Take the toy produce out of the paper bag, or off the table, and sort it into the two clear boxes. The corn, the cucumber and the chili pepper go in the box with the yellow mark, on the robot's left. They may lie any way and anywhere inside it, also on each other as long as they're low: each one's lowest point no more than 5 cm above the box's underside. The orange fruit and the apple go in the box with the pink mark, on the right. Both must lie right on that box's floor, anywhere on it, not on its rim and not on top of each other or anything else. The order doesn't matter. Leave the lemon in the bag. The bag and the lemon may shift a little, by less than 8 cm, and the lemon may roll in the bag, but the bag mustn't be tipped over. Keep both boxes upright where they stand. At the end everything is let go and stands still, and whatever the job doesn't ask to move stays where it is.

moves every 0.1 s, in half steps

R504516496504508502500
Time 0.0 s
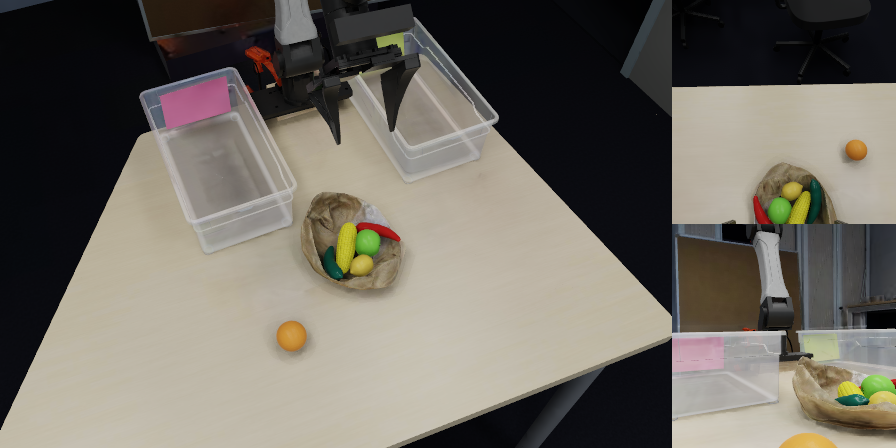C554 R508658397524567430405499467073

R506534492508518502500
R509546488514532505500
R507558486520544507500
R501566486526554507500
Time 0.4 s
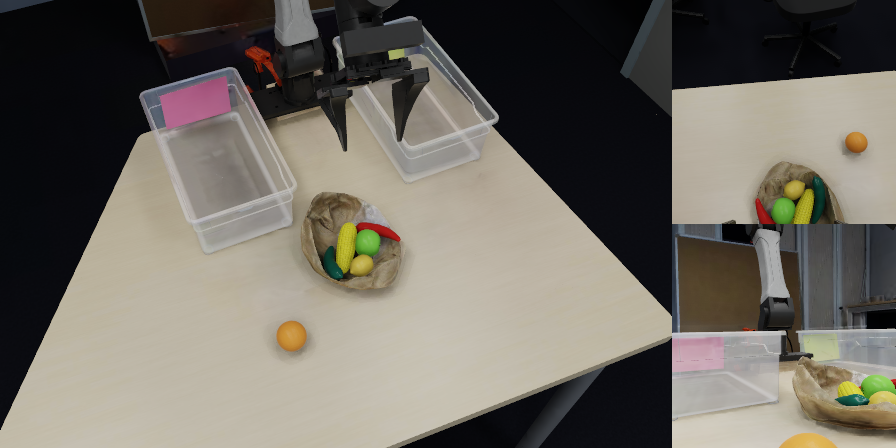C554 R511662396515570431402500478073

R495560490528558508500
R490558497528560508500
R488560503530560508500
R487566509534560508495
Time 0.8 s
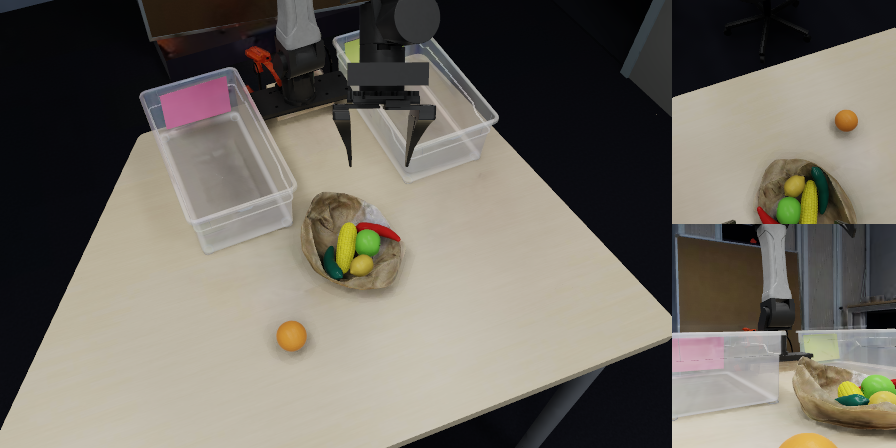C554 R513667392499576435400501503072

R487568513536560506495
R489566515536560506491
R489564517536558504500
R491564518536558504490
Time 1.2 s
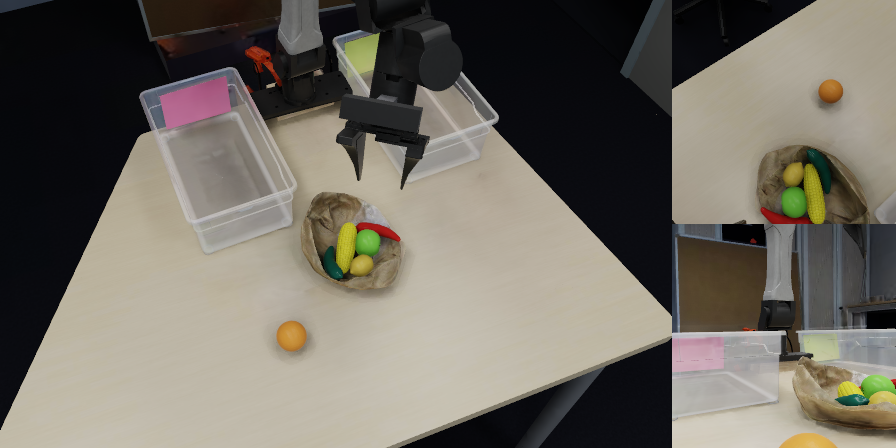C554 R514673389485584448404501529059

R491564520536556502500
R491564520536558502493
R491564522536558500500
R491564524536556498500
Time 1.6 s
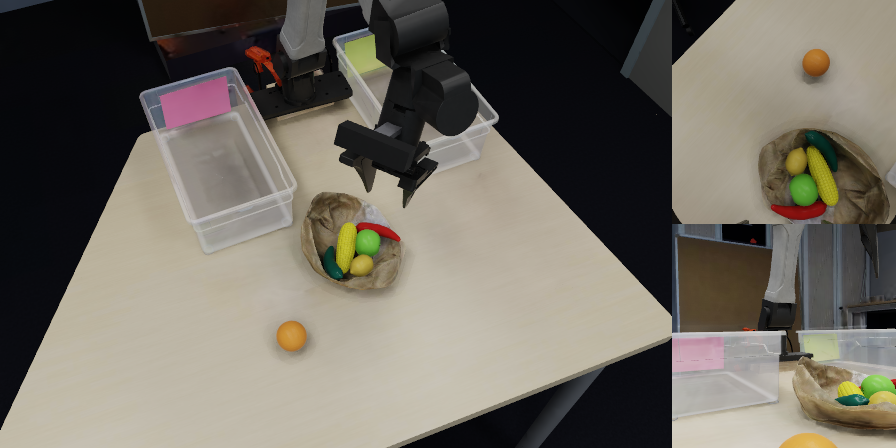C554 R517680388477590463414499551053

R487564525536558496500
R484564527536558494500
R486564527537558492500
R488564529535556488500
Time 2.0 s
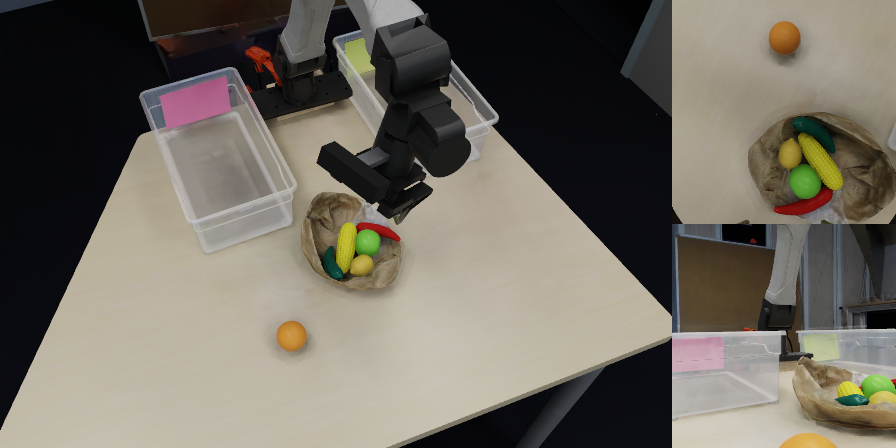C554 R516686387474594479430496571053

R488560529535554488500
R490548528529542490500
R493544526524534493500
R497542524522526493500
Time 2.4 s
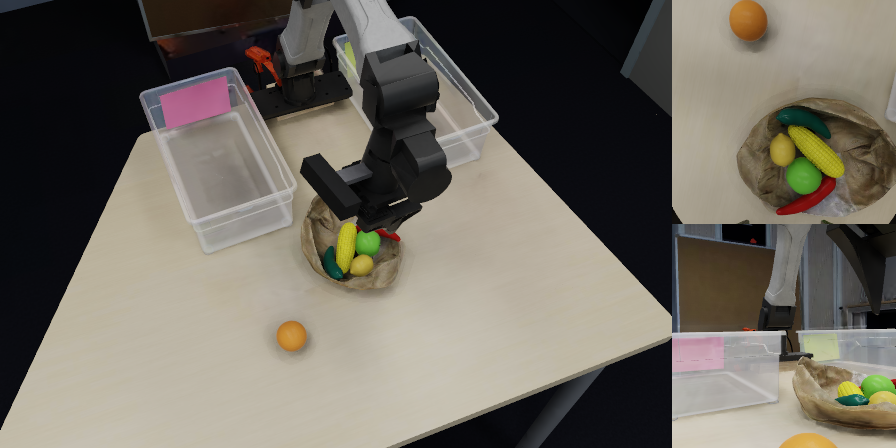C554 R515691388477597490444496583053

R495544526522524495500
R491548526524522497500
R489550525522518499500
R488550527522514501500
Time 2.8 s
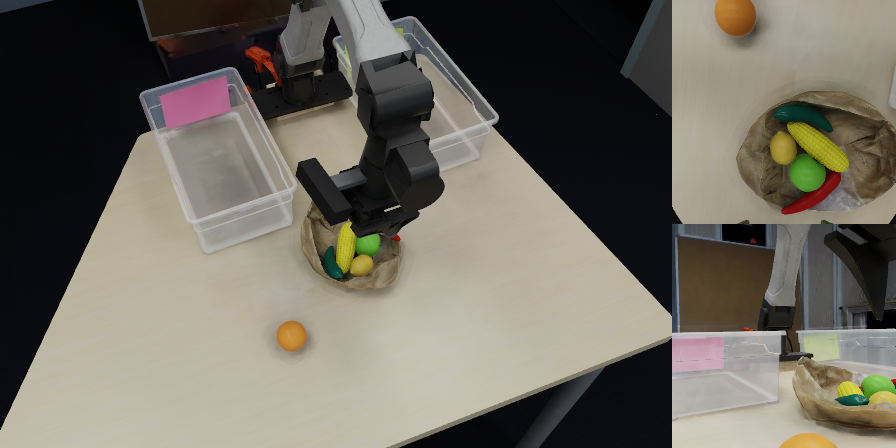C554 R516692387480598493450496586053

R488550527520510501500
R489548525520508503500
R489546523518508503500
R491542522516506503500
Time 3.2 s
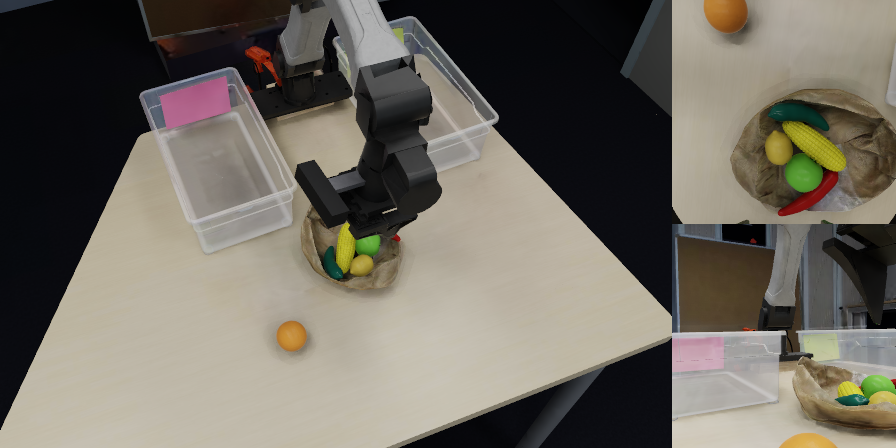C554 R515694388480598495451494587053

R491540520516506503500
R491538520516506503500
R491536520514506503500
R491532518514506503500
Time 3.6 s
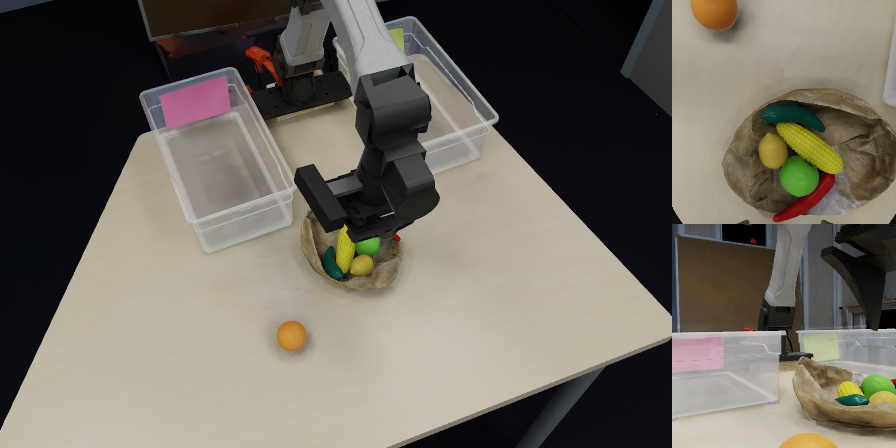C554 R515697390479598499452490587053

R493520512510504501500
R498506504
hold
R500496504
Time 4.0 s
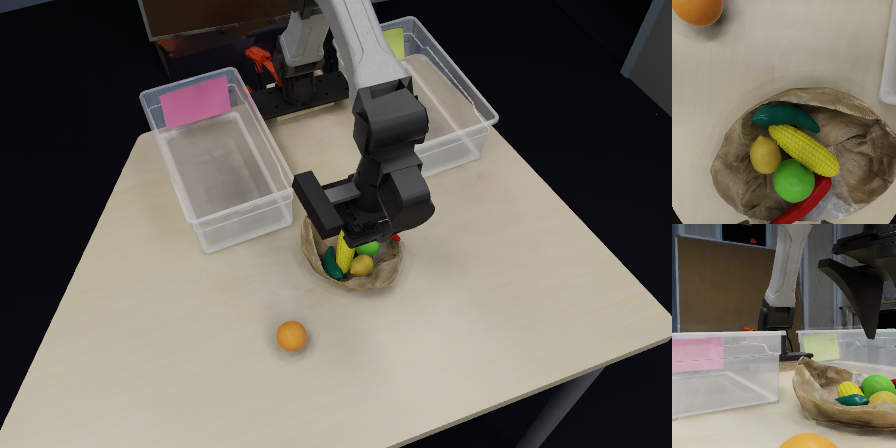C554 R514699390479598502454488588053

R500496504
R500496504
R500496504
R500496502
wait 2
R500514506
R497530512
R497546518498502500500
R502546506492504498500
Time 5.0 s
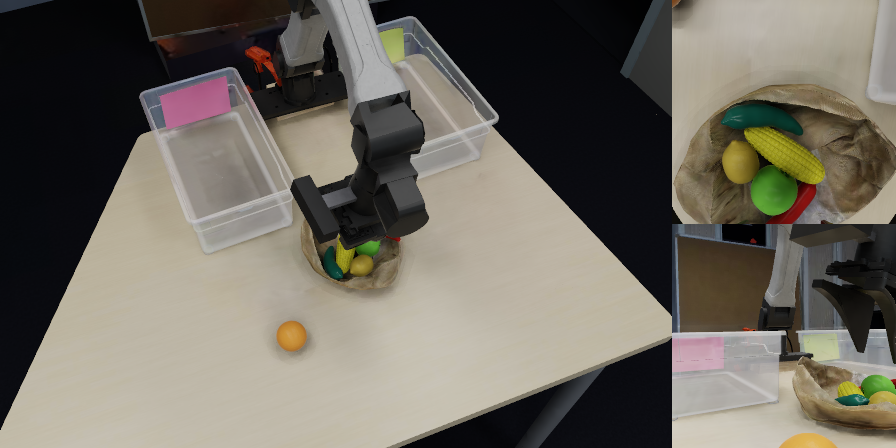C554 R512706396476597509455480587053

R509526488486504495500
R511516477480504493500
R512512473480504493500
R509512478482502493500
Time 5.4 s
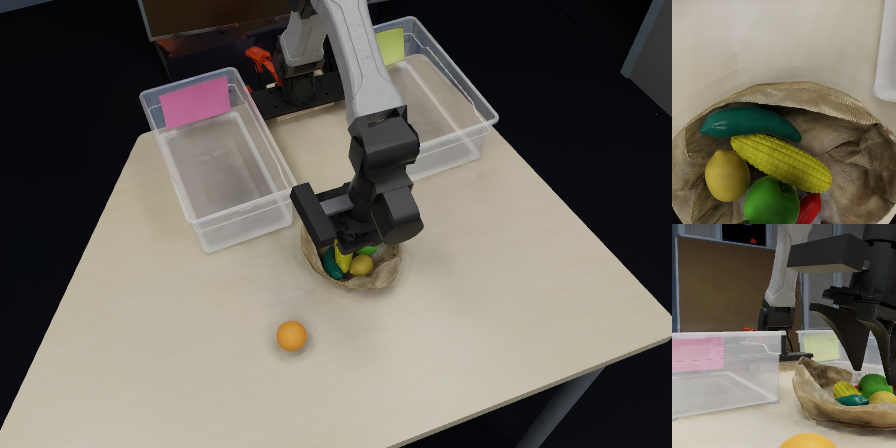C554 R512712397477597509456481588053

R509508478484502493500
R507506476484502495500
R505504476484502495500
R505502478486502495500
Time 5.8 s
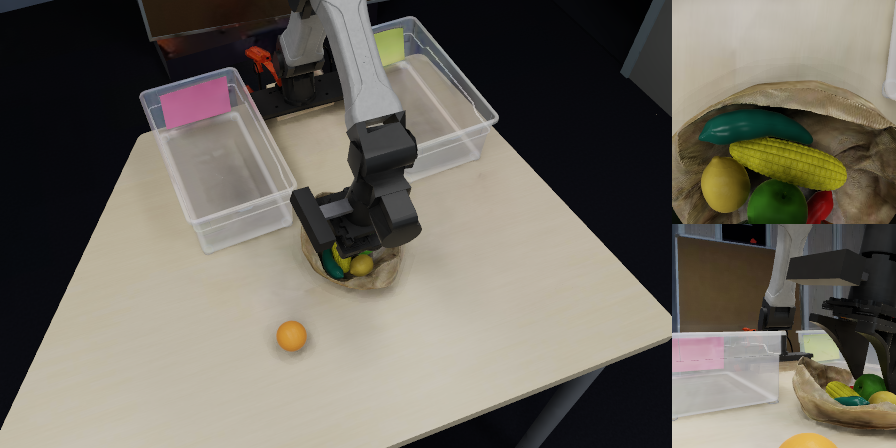C554 R512715397478597508457483588053

R503504478486502495500
R501504478488502495500
R501502478488500495500
R503498480488500495500
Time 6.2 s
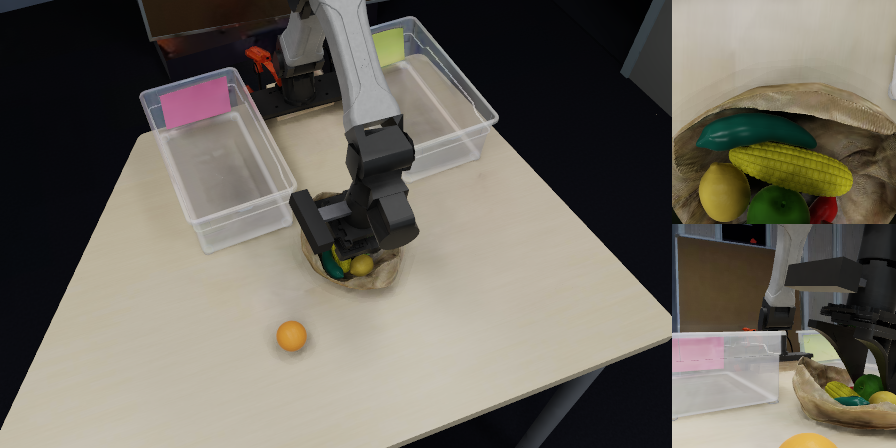C554 R512716397478597507457484589053

R503496480490500497500
R503494482490500497500
R503494482490500497500
R505494482490500497500
R505494482490500497500
R505494484490500497500
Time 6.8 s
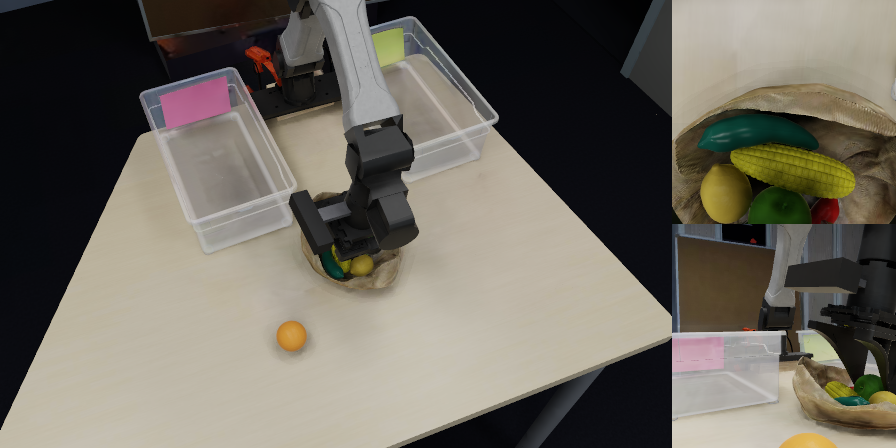C554 R512716396478597506457485589053

R505494484492500498500
R503496488494500498500
R502498492
R500498496
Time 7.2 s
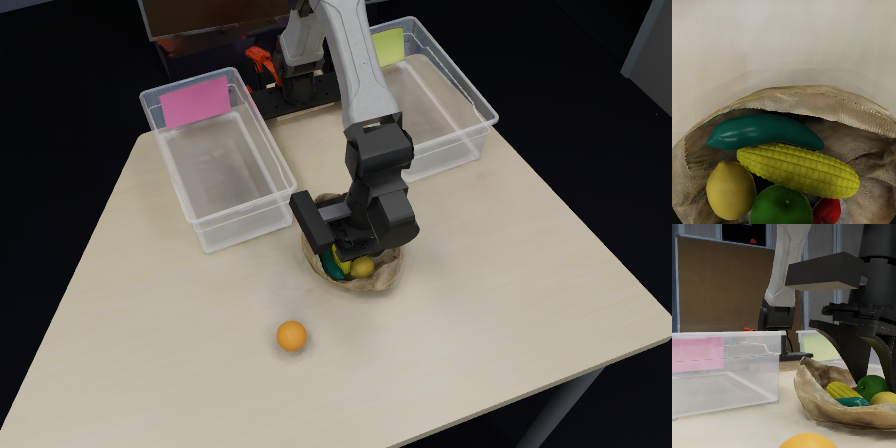C554 R512716395479598503457488589053

hold
hold
hold
hold
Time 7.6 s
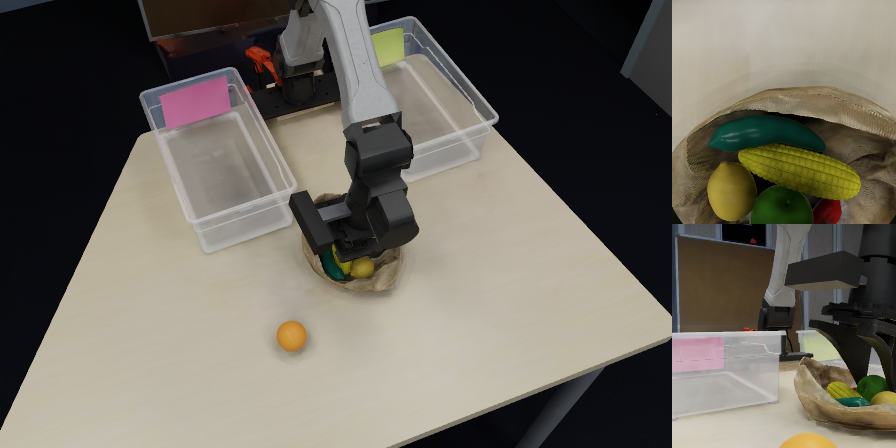C554 R512716395480598503457488590053

R500498502500500500460
R500498502500500500460
R500500502500500500460
R500502506504500500465
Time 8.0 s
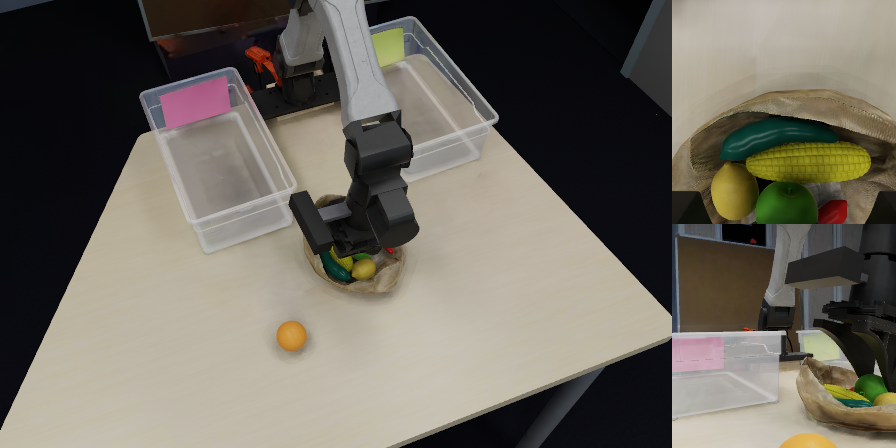C554 R512716394480598501457490590035

R497502510504500500465
R497500510504500502466
R497502510
R497500510
R497502510
R499500510
R500500508
R500502506
R500502506
